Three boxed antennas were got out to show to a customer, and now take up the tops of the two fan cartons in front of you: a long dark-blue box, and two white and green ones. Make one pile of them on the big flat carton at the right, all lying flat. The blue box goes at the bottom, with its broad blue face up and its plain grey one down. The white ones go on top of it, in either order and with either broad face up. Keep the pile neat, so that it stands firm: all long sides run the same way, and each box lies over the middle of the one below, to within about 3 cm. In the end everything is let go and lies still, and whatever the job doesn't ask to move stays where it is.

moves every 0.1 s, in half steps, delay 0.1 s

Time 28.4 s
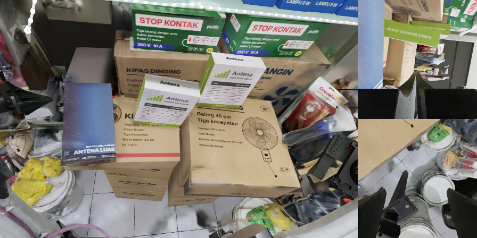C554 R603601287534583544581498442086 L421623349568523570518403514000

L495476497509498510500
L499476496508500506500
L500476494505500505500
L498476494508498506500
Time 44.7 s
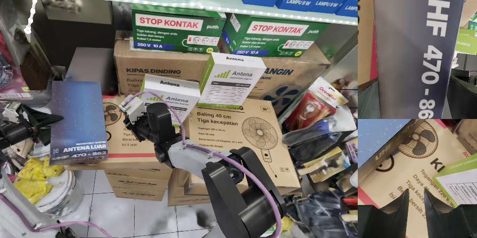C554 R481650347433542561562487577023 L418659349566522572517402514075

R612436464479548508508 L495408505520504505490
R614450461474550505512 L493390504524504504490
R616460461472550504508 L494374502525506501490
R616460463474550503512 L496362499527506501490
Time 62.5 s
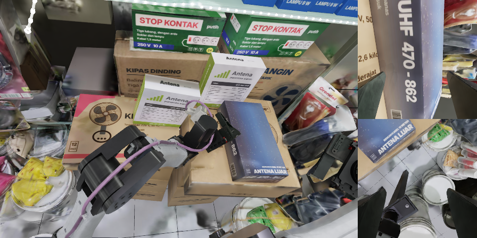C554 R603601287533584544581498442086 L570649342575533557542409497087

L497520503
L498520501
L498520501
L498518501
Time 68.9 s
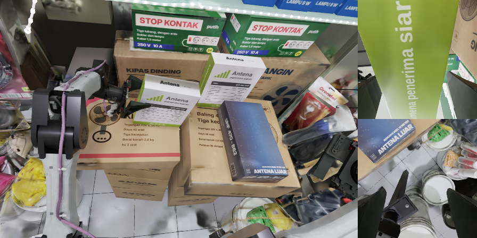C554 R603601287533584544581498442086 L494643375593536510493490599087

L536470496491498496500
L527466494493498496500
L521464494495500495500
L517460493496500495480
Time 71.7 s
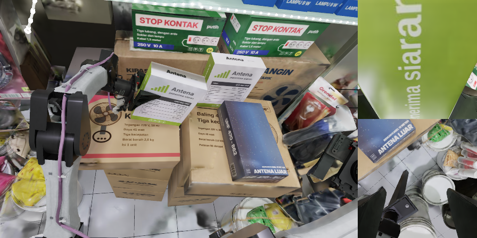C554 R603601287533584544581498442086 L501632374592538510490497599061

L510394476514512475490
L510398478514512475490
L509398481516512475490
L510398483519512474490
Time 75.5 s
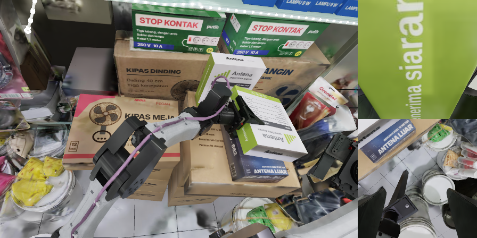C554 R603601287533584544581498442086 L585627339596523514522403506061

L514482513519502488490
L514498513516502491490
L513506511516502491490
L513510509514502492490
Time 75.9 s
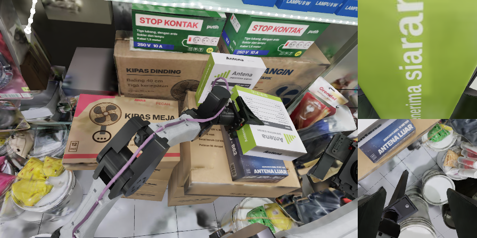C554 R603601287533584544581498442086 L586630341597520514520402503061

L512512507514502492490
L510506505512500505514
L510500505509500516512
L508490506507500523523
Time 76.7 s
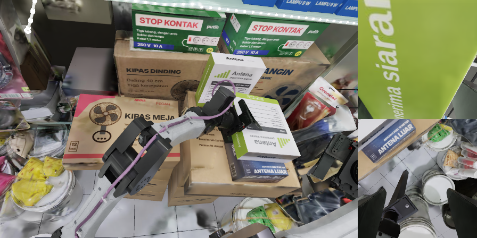C554 R603601287533584544581498442086 L586639340591540513540408506085

L450460508514500513500
L449460510514500506500
L448460513515500500500
L456462513512500497500
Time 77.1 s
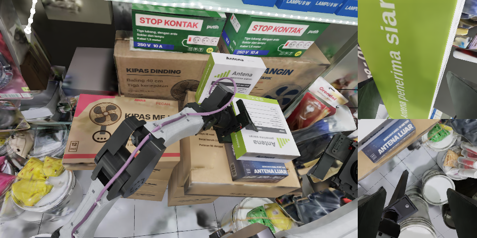C554 R603601287533584544581498442086 L580638339587548513548412504087

L462466511510500497500
L469468507507502496500
L471470506507502496500
L473468506507502496500
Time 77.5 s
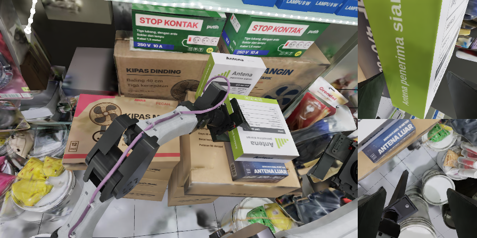C554 R603601287533584544581498442086 L575638340586549515549413504087

L474466503507502494500
L474468503507504494500
L476478503505504496500
L480492504
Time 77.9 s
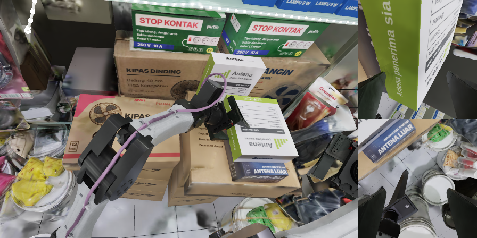C554 R603601287533584544581498442086 L572635340587547516548412503087

L484500502
L488500503
L488498503
L488496503
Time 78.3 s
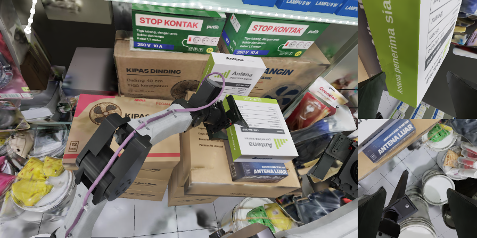C554 R603601287533584544581498442086 L571635340587547515548412503087

L489496505
L489496505
L489496505
L489496505
L489496505
L490496503
L494496500
L498498499
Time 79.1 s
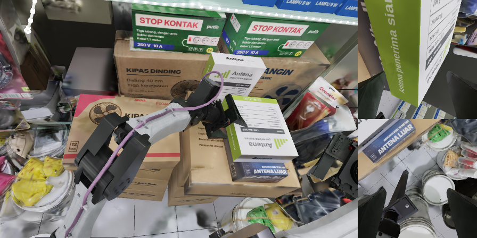C554 R603601287533584544581498442086 L570635341587547515547412501087

L499500498
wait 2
L483494513523502500500
L467488528543502498500
L446488553560504497500
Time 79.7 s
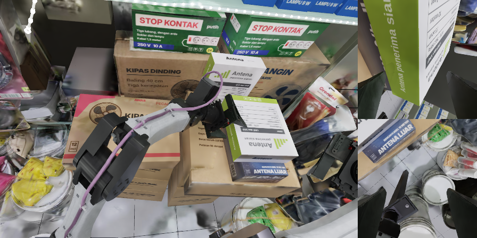C554 R603601287533584544581498442086 L569634341588545516546412496087

L434492569566502500500
L429504581570504503500
L430514582570504505500
L434518583570508505500
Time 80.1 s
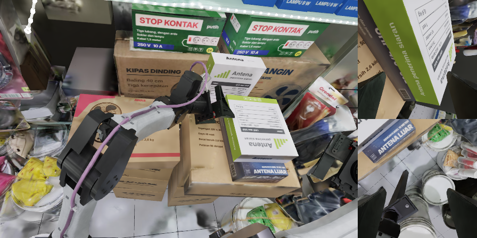C554 R603601287533584544581498442086 L558631353589534530543417465087

L437522585568508504500
L442534587566510506500
L444558589560510508500
L451578591557510509500
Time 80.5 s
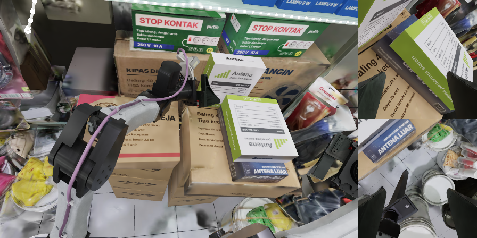C554 R603601287533584544581498442086 L547626368590516540540437433087

L457572596559510508500
L465552597562510505500
L473536595565508502500
L490534582565508502500
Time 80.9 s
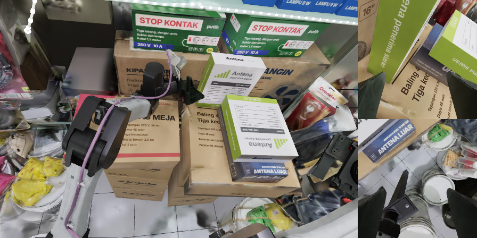C554 R603601287533584544581498442086 L538633383591503541539464415087

L506540571563508503500
L513542544540506503500
L510540522518504505500
L507528510505502503500
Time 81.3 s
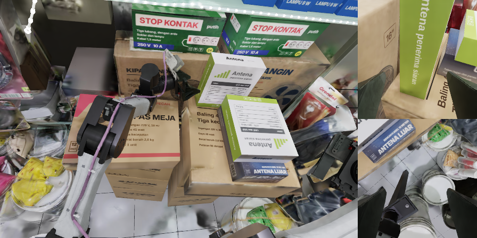C554 R603601287533584544581498442086 L537635392593491536536491407087

L506518513
L506522513
L506524513
L503526512
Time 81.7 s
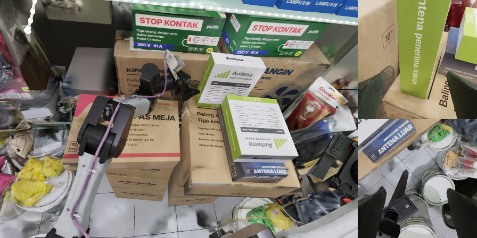C554 R603601287533584544581498442086 L537635392593490535535494406087

L503526512
L503526512
L504526513
L504526513
L503526510
L503522510
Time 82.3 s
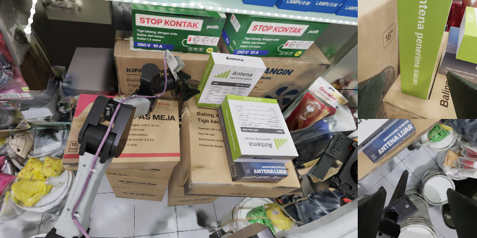C554 R603601287533584544581498442086 L537635393593490535535494406087

L503522510
L503522510
L503522510
L503522510
L503522510
L502520506
L501512504
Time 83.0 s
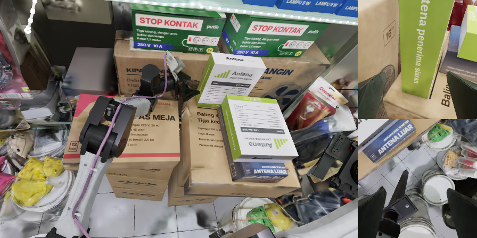C554 R603601287533584544581498442086 L538638393593491535535494406087

hold
L501496502
L501496502
L501496502
hold
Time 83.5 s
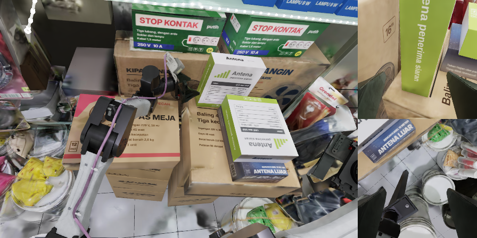C554 R603601287533584544581498442086 L538638394593491535535493406087

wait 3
L515496500502498501500
L527492501504498501500
L544492508
L558496515
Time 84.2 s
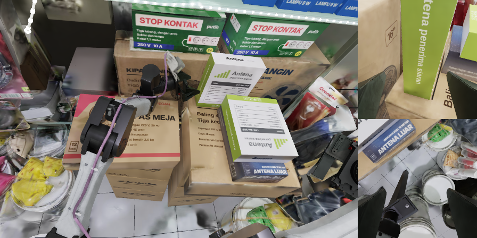C554 R603601287533584544581498442086 L538637395593490536535495407087

L570502513
L572504513
L570502513
L566498514
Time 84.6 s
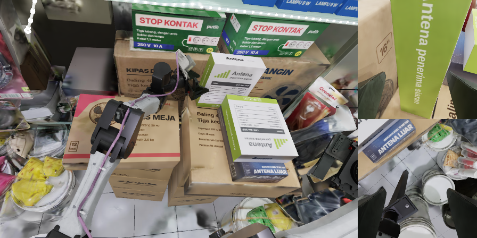C554 R603601287533584544581498442086 L548636397593490535534495406087

L559498510
L552498508
L541498507
L531500508499494498500
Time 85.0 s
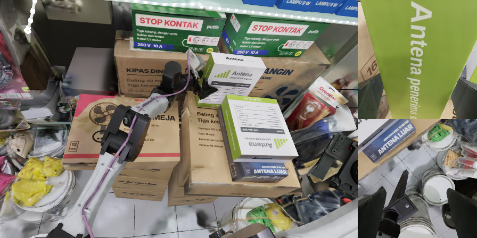C554 R603601287533584544581498442086 L556636399594490534534497406086

L523500508498494499500
L517502508498494501500
L514502492496494501481
L515498479496494499481
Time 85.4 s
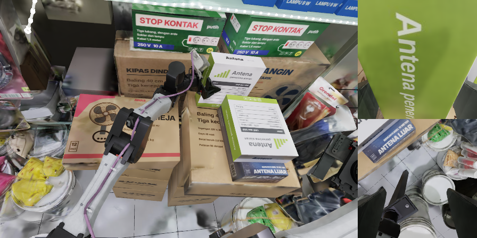C554 R603601287533584544581498442086 L560636399594490533533498406083

L512502482496492499460
L507500488492492500460
L508500491490494501460
L507500494490494501460
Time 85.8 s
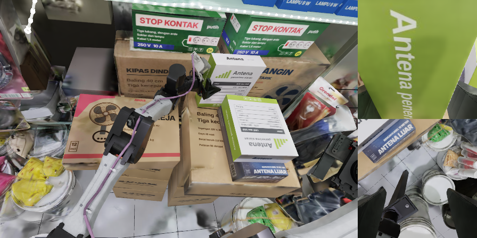C554 R603601287533584544581498442086 L561636397594488533534500406069

L507500494490494501460
L507498494490494501460
L505460495497494497490
L503420495504492493490
L493384491506492492490
L486348487508492491490
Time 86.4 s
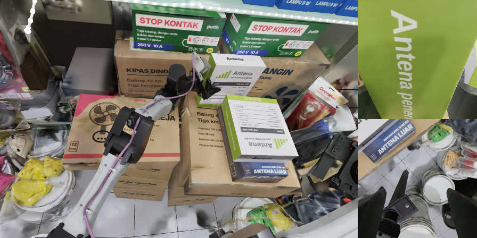C554 R603601287533584544581498442086 L561636397594488533534500406069

L487350489510492491490
L488354493515490487460
L485356498516486485460
L484358501516486485460
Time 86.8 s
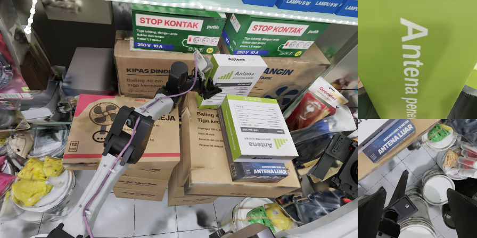C554 R603601287533584544581498442086 L562635395595492531530497405064

L470324496516486485460
L470324498516486485490
L472326498516486485490
L471334502520484484490
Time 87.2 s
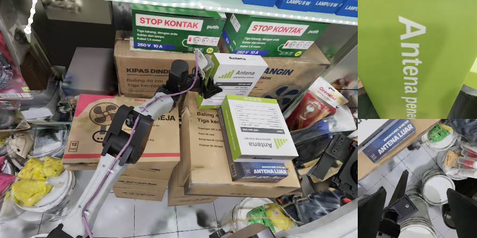C554 R603601287533584544581498442086 L562633394595494530530496405063

L473340506520484482490
L473342506520484482490
L473344506520484484490
L473344506520484484490
L473344506520484482490
L473344506520484482490
L473344506520484484490
L473344506520484484490
L473344506520484482490
L473344506520484482490
L500500500500500500490
hold
L498492501
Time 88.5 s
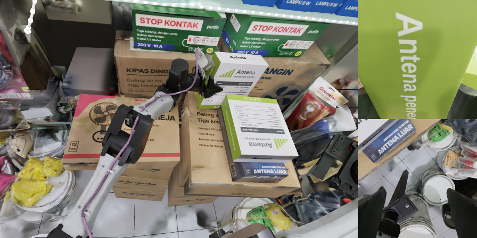C554 R603601287533584544581498442086 L562633393595494529529496404062

L499486502
L499486502
L495462504503498497490
L493438504507498496490
L490416507510496493490
L486394508514496490490
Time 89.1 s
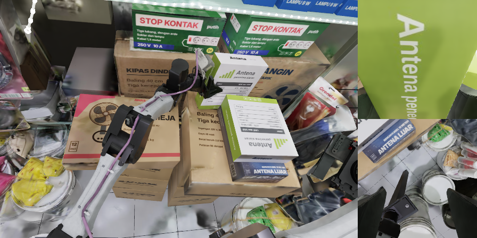C554 R603601287533584544581498442086 L562633393596495529529496404062

L475370507516496489490
L466348506519494488490
L452328501521494486490
L437308497521494486490
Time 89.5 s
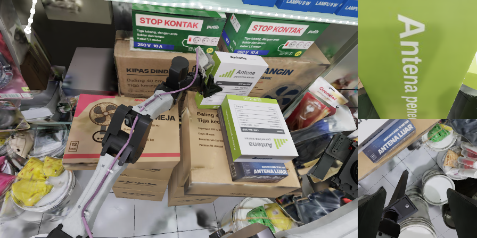C554 R603601287533584544581498442086 L561632393596496528528495404062

L423288493521492486490
L416270489523490485490
L410262484525488485490
L410262482527488484490
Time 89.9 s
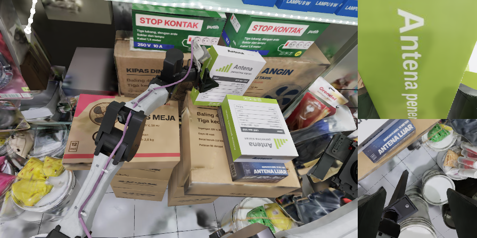C554 R603601287533584544581498442086 L555625393597497526526494404062

L399260475525488485490
L387256470523486485490
L382252457521486486490
L378248445521484488490
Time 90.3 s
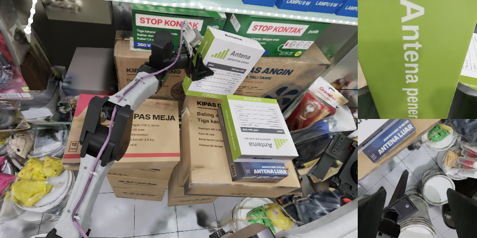C554 R603601287533584544581498442086 L544609391597496525524495403062

L385252427514484484490
L394260412507484479490
L419284390487486475490
L446312368469492471490
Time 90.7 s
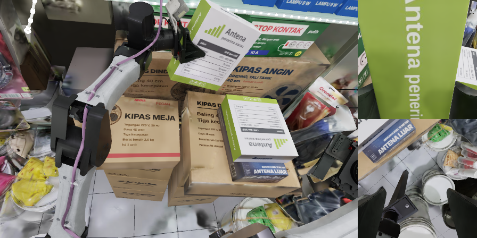C554 R603601287533584544581498442086 L530586384596493528527492404061

L497354357454498470490
L531390356445504468490
L568428368437506468490
L589454381433508469490
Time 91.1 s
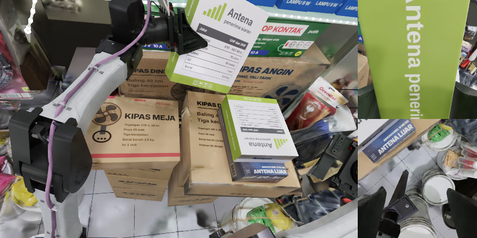C554 R603601287533584544581498442086 L528572368595491531527466410061

L597468402432506472490
L597474416430504474490
L599476432433500476490
L603484446435500477490
